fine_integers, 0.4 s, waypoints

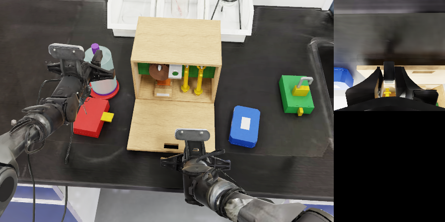R 408 -62 38, 66 0 -75, 0 100 0, 15. L 616 229 188, 97 -8 -21, 8 100 0, 36. Camera 17 -17 816, 56 4 -82, 7 -100 0
40811,-6234,3754,8,24206,28,1494,61554,22932,18831,723,17809,-647,3590

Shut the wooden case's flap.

43804,-6021,12754,111,22419,-44,841,61591,22889,18746,777,17853,-645,3578
